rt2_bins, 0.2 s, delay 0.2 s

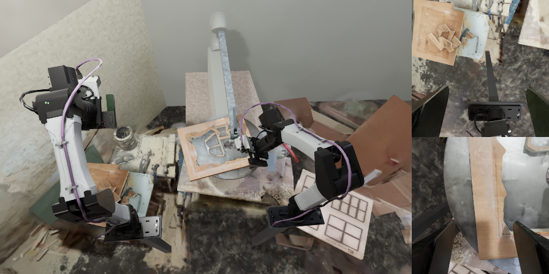R 229 -161 56, -8 63 -77, 99 12 0, 66. L 272 351 316, 48 -2 -87, -2 -100 1, 87. Camera -172 40 993, 48 -3 -87, -7 -100 -1

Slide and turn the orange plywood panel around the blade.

0 128 128 129 128 128 128 60 128 128 128 128 128 128 0
